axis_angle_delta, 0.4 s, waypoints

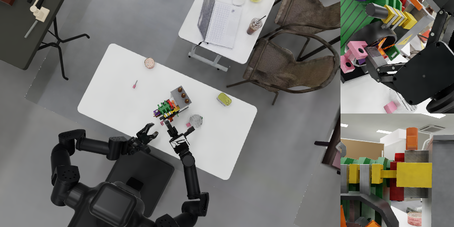R 484 -3 195, 53 84 1, 2 0 -100, 106. L 400 26 138, 86 -37 -34, -50 -60 -62, 68. Camera 423 -72 1383, 9 4 -100, 45 -89 0

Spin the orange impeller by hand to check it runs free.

right position: 0.5 -0.4 1.0; rotation: 0.14 -0.57 -0.81 0.2; gripper: 10.6
left position: 0.0 0.0 0.0; rotation: 0.70 -0.36 -0.62 0.1; gripper: 6.9
